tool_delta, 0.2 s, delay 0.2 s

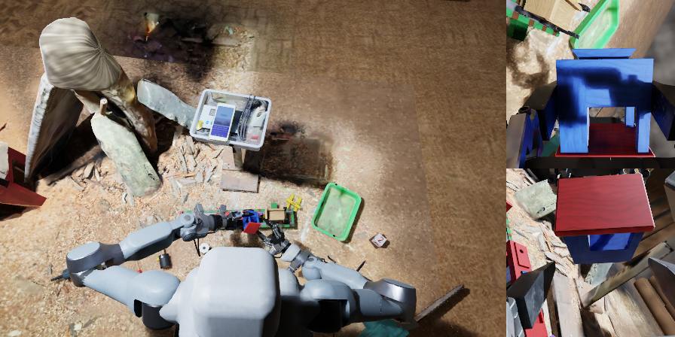R 30 1293 284, -75 1 66, 38 -81 45, 82. L -15 1282 308, 84 50 20, 38 -82 44, 64. Camera 1568, 0 92 40, 100 0 0

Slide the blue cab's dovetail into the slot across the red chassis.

R499503521499500499501 L499501500500500500459
